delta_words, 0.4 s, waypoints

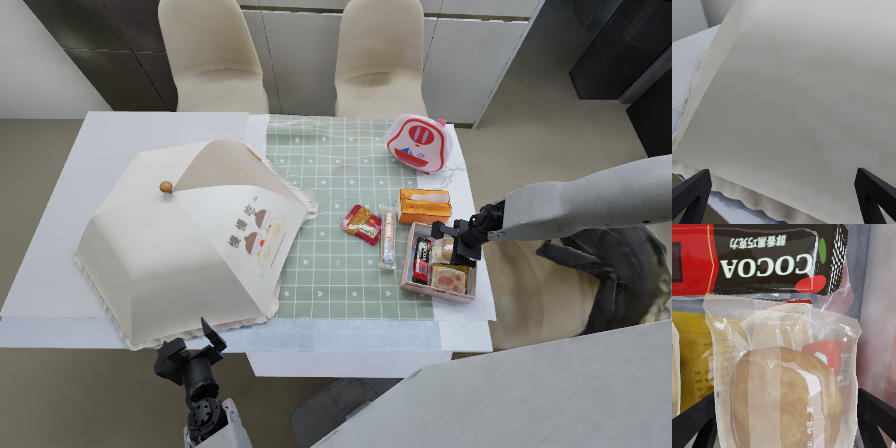R 341 898 345, -14 99 3, 24 0 97, 81. L -346 794 100, -52 34 78, 83 0 55, 89. Base. Head -32 64. Camera 964, 0 90 43, 100 0 0

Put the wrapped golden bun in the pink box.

R left 10 up 23 near 10 tipnear 1 ccw 1 close 2 L right 0 B500500500 E501501
